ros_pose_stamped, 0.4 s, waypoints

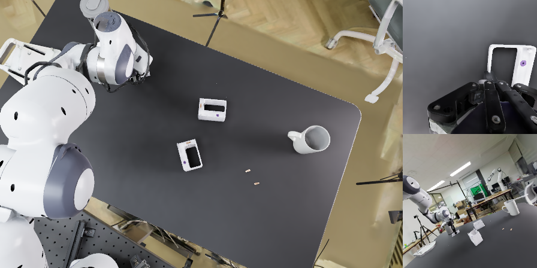R 653 244 16, 0 1 -100, 76 65 1, 3. Camera 400 -163 964, 18 9 -98, 47 -88 0
pose: {position: {x: 0.6534, y: 0.2444, z: 0.0163}, orientation: {x: -0.417, y: -0.909, z: -0.005, w: 0.002}}
gripper: {position: 0.0026}

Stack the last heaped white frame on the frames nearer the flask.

pose: {position: {x: 0.6543, y: 0.2370, z: 0.0840}, orientation: {x: -0.224, y: -0.975, z: -0.002, w: 0.000}}
gripper: {position: 0.0000}
